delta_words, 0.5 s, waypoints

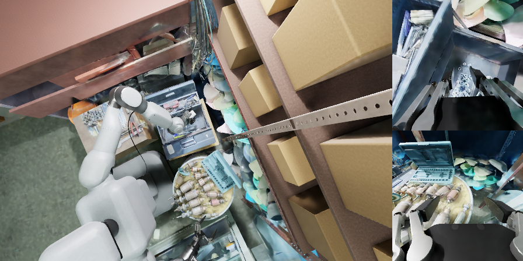R 90 1096 -469, 61 58 55, 65 3 -76, 100. L -27 1311 208, 30 91 30, 72 0 -69, 36. Camera 1230, 0 100 8, 100 0 0

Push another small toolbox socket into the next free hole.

L left 2 down 44 away 7 tipaway 0 open 1
